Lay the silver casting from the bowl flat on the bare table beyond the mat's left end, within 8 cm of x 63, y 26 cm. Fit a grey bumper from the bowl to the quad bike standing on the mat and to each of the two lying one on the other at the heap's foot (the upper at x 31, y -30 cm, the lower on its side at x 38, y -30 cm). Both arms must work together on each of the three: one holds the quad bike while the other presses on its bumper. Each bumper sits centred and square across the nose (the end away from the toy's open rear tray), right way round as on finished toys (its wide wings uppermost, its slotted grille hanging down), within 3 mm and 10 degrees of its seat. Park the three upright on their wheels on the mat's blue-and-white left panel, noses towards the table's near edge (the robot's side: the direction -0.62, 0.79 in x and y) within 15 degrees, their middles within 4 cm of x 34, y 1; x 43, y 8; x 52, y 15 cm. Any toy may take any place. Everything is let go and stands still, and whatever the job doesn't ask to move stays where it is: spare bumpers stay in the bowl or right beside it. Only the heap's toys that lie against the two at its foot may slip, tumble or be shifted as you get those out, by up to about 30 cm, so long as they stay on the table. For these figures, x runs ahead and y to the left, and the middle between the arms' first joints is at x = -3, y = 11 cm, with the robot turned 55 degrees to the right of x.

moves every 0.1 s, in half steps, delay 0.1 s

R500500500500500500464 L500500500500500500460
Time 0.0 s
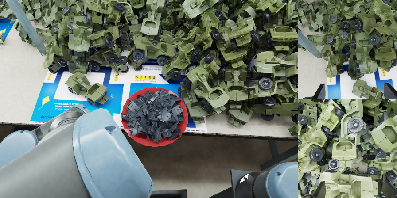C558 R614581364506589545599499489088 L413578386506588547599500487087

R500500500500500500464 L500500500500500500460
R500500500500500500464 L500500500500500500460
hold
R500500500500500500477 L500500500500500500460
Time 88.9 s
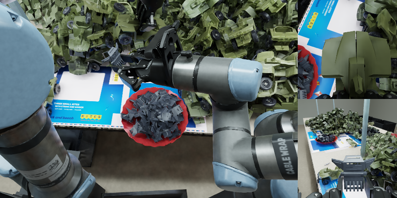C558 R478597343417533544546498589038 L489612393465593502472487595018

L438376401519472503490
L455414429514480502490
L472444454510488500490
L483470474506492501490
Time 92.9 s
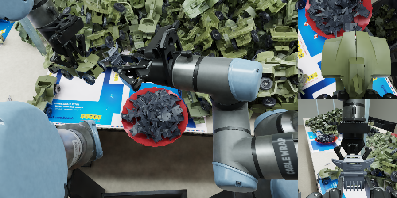C558 R478597343416533544546498589038 L445627363530594484450501414018

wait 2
R490512504498500498490
R472544515495502493490
R448588529487506486490
R430628542482508481490
R425652549480510477490
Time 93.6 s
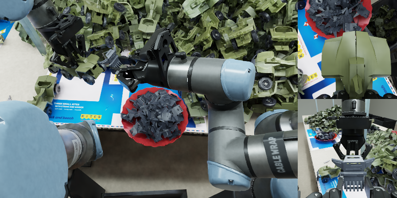C558 R476602344418536544547498589038 L445627363530594483450501414018

R437640545482510481490
R457604534487506486490
R473566521492504491490
R486534511495502495490
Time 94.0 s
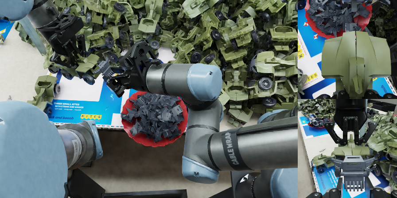C558 R468618349423546544550500587038 L445627363530594483450501414018

R493516505
R496506503
R498504502
hold
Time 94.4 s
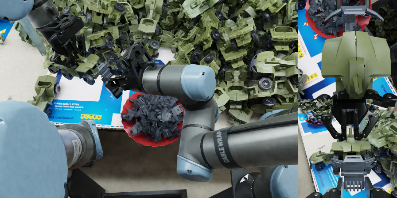C558 R467621350424548544550501586038 L445627363530594483450501414018

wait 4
R496498501
R492498501
R489498504502498502490
R489498504
R489500504
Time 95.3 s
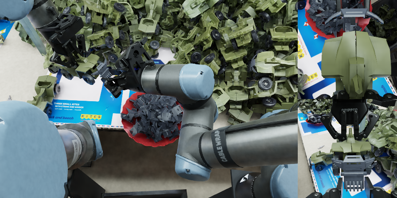C558 R466621351424548544550501587038 L445627363530594483450501414018

R489500504
R489502504
R491502506
R491502506
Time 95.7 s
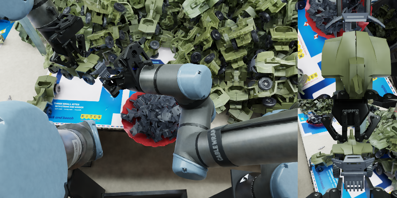C558 R465621351423547543550501587038 L445627363530594483450501414018

R491502506
R492502503
R492502503
R492502503
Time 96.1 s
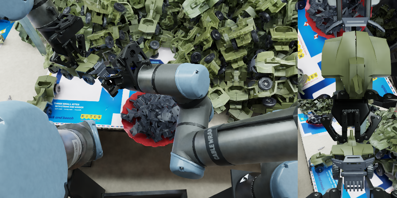C558 R464621352423547543550501587038 L445627363530594483450501414018

R492502503
R492502503
R492504503
R492502503
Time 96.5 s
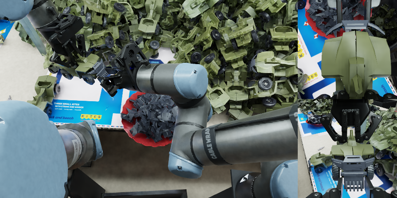C558 R463622352423547543550501587038 L445627363530594483450501414018

R494502503
R496500503
hold
R500500500
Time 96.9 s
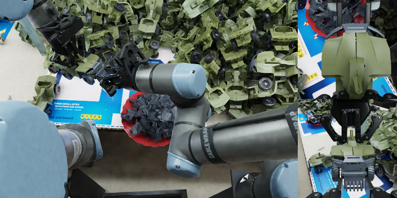C558 R462622352423547543550501587038 L445627363530594483450501414018

R502498498
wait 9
R500500500500500500540
R500500500500500500540
R500500502500500500540
R500500502500500500540
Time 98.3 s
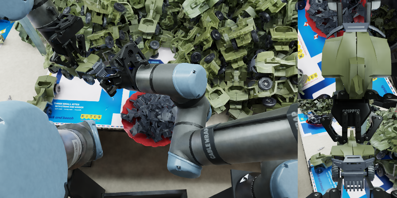C558 R462622352423547543550501587040 L445627363530594483450501414018

R500502502500500498535
R500502502500500498520
R500502502500500498507
hold
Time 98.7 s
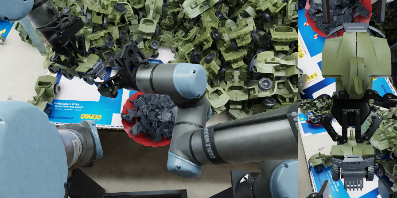C558 R462622352423548543549501587078 L445627363530594483450501414018

hold
hold
hold
hold
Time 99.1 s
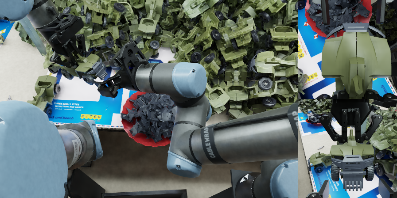C558 R462622352424548543549500587078 L445627363530594483450501414018

R505490495497500505500
R520464484492504510500
R544428470483506519500
R575394453474510527500
R603370438465514534500
R626362430458514540500
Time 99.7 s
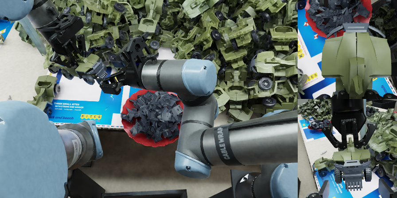C558 R467614350421545542551509585078 L445627363530594483450501414018

R640370427455516542500
R640388431455514542500
R628414441458512538500
R600442456468508528500
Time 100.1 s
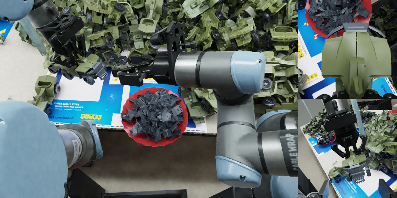C558 R482598341417538540553532579078 L445627363530594483450501414018

R568466472479506518500
R540484483488502510500
R521494490493502505500
R510500496
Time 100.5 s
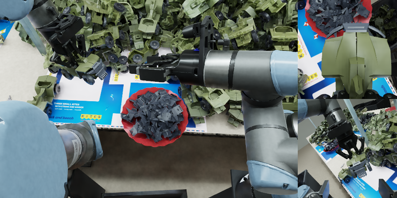C558 R492592337414534538551545573078 L445627363530594483450501414018

R506502497
R502504500
R502504500
hold
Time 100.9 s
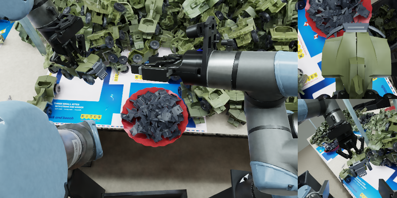C558 R493592336414534538551547572078 L445627363530594483450501414018

hold
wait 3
L498502500502502502490
L494508501504506501490
L486518500509516503490
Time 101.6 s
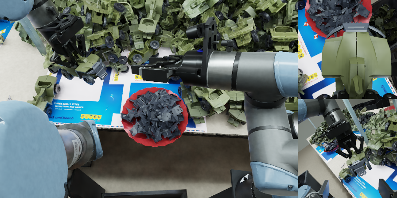C558 R493592336414534538551547572078 L445627363530594483449501414018

L476528500513526504490
L463540498519538503490
L453550498523548504490
L444558495525556506490
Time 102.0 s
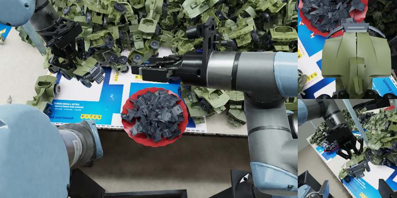C558 R493592336414534538551547572078 L442630363527595485441504419018

L440564492528564509490
L436570491528570511490
L431572490527574514490
L431572488525574514490
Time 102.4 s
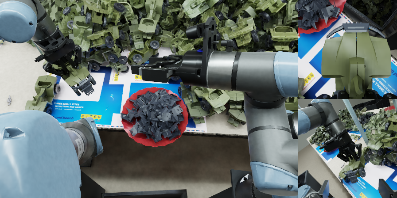C558 R493592337414534538551547572078 L435638362521597490423510438018

L433570485523574516490
L434568483521572517490
L438562482517568515490
L444556481515562516490
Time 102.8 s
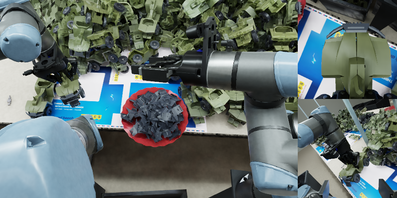C558 R493592337414534538551547572078 L427646361512599495407510465018

L453548484511554514490
L461540486508544513490
L472528489506532509490
L483518493503522506490
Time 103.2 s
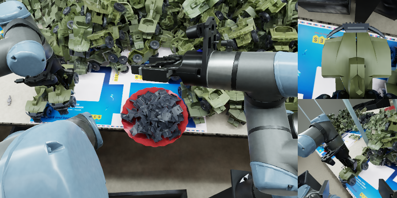C558 R493592337414534538551547572078 L421652359505600498401505489018

L489510496503512504490
L495506497500506502490
hold
hold
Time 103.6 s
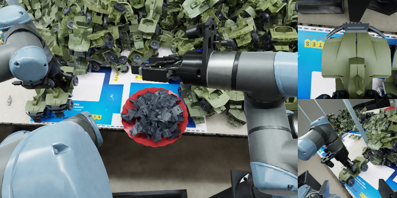C558 R493592337414534538551547572078 L420654358503600499400503496018

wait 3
L499510504500502500490
L498536511502506502490
L496570515503512504490
L499600516503518504490
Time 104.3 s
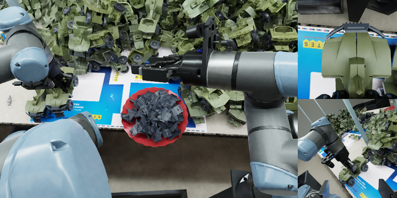C558 R493592337414534538551547572078 L419656358503600499400503497018

L502610512503520506490
L503598506503518504490
L504570501503512504490
L504542499500508502490
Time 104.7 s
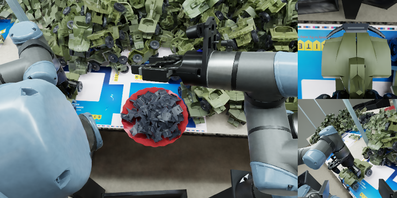C558 R493592337414534538551547572078 L419668360501600500400501504018

L502522500
L502510500
L500504500
hold
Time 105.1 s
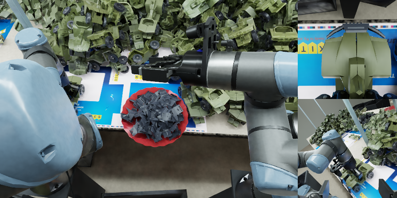C558 R493592337414534538551547572078 L419671360500600500400500507018

hold
L500500500500500500522
L500500500500500500522
L500500500500500500522
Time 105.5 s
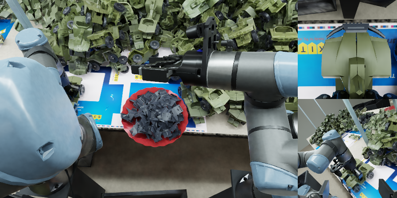C558 R493592337414534538551547572078 L419672360500600500400500507018

L500500500500500500522
L500500500500500500513
hold
hold
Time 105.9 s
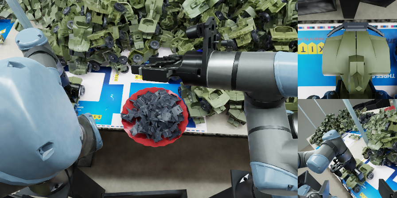C558 R493592337414534538551547572078 L419672360500600500400500507040

L500488502
L497458507
L497418509
L497380507
L500364500
L503376493
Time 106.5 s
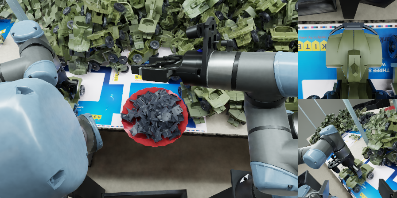C558 R493592337414534538551547572078 L419664361500600500400500507040

L503408493
L503442493
L501468496
L500484498
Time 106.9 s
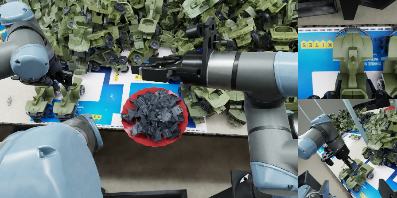C558 R493592337414534538551547572078 L419652360500600500400500507040

L500492500
L500496500
hold
hold
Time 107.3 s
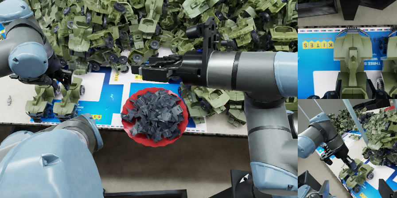C558 R493592337414534538551547572078 L420651360500600500400500507040

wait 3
R495502505498502498500
R479508522489508494500
R459522548473518486500
R437538580458530479500
R419564617440546470500
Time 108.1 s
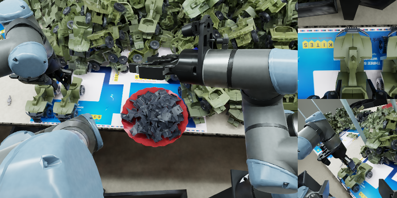C558 R491593339416538539554549568078 L420650360500600500400500507040

R411592655425560464500
R417622691412576460500
R432650719404590460500
R457624676424574469500
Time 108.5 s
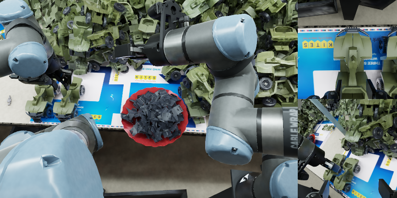C558 R480603355433561542574555539078 L420651360500600500400500507040

R479642686424582469500
R503658692424590470500
R525678703422598469500
R527644660439580474500
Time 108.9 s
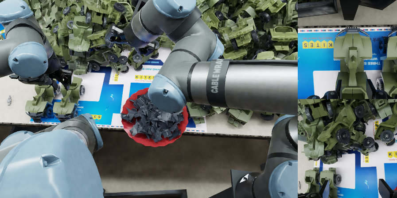C558 R476620379457582537587549492078 L420651360500600500400500507040

R545648653441580476500
R554638635447576477500
R557628620452570478500
R551604595462556482500
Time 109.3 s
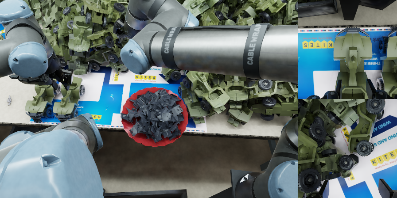C558 R481638398478594525581532452078 L420651360500600500400500507040

R535572563474538488500
R523544537485524493500
R511524518491512497500
R506512509496506499500
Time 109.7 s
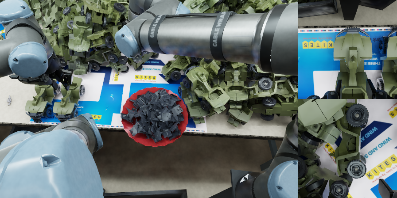C558 R486648407487598516572520434078 L420651360500600500400500507040

R503504506
R501502504
hold
hold
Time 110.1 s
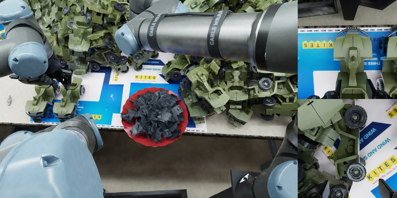C558 R487649408488598515571519432078 L420651360500600500400500507040

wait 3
R493534505
R482600513502500502500
R479634518
R482622513
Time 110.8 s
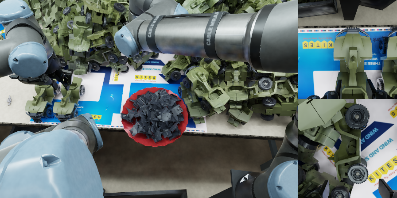C558 R486653409488598515571519432078 L420651360500600500400500507040

R489588508
R495552505
R498528502
R500514500
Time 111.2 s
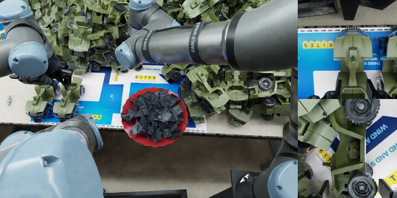C558 R484665410487598516571520432078 L420651360500600500400500507040

R500508500
hold
hold
hold
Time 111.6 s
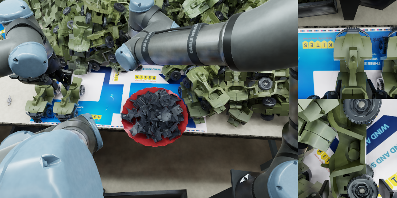C558 R484667410487598516571520432078 L420651360500600500400500507040

hold
hold
R500498500500500500460
R500496500500500500460
R500498500500500500460
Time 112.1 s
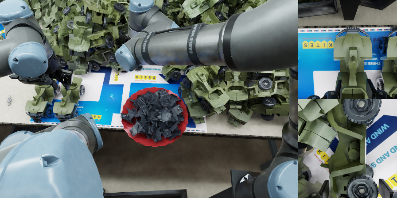C558 R484667410487598516571520432078 L420651360500600500400500507040

hold
R500498500500500500460
R500498500500500500460
R500498500500500500460
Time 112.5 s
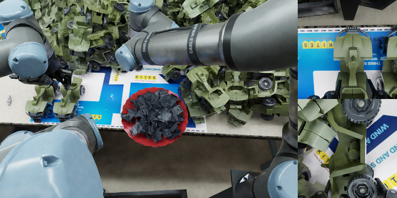C558 R484667410487598516571520432067 L420651360500600500400500507040

hold
R502496489
R504494479500496502490
R508494466
R509496468
R513494467
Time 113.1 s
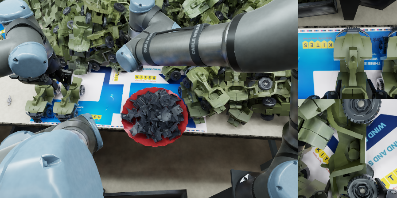C558 R484666408487598516571520433067 L420651360500600500400500507040

R519490466
R523488466500502500490
R526486465
R528486463500506500490
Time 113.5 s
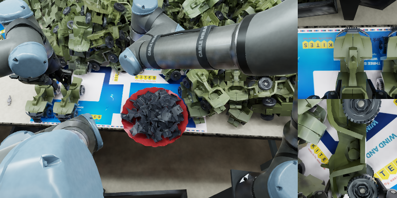C558 R486665404487598516571520433067 L420651360500600500400500507040

R530486462500506500490
R528486465500506500490
R520478472
R513470480
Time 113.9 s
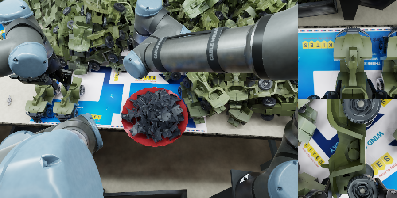C558 R489663400487598516570521431067 L420651360500600500400500507040

R506464485
R504460489500498498490
R500456490
R499452492
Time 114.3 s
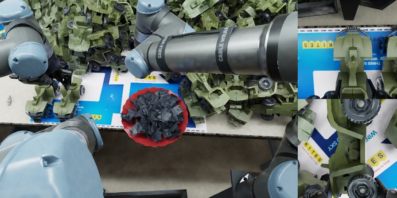C558 R491658398487598516569520431067 L420651360500600500400500507040

R497452492
R499460494
R495462493
R492462491
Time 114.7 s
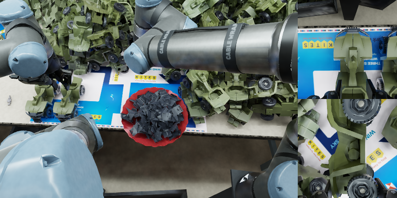C558 R490653397487598516570520431067 L420651360500600500400500507040

R490460490
R488456488
R490466490
R488466490
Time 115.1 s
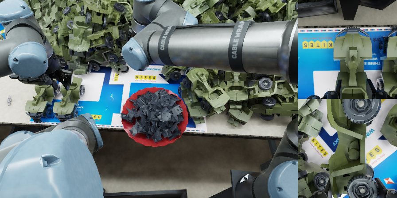C558 R489648396488598516570520432067 L420651360500600500400500507040

R488466488
R488462488
R487458486
R490468490
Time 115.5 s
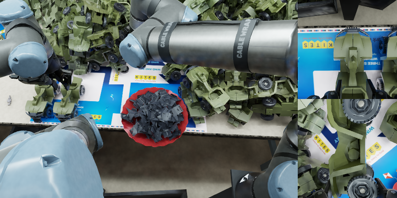C558 R488644394488598516570520432067 L420651360500600500400500507040

R490466490
R488466488
R488462488
R485458486
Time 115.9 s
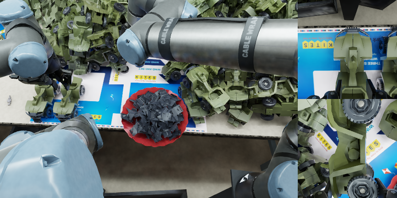C558 R487640393488598516570520432067 L420651360500600500400500507040

R488466490
R488466490
R488466488
R488462488
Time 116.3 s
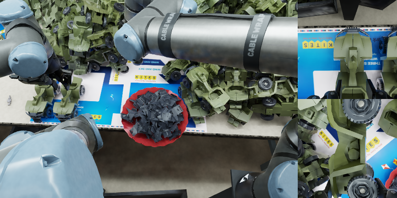C558 R485635391488598516570520432067 L420651360500600500400500507040

R487458486
R490468490
R493478493
R495488497
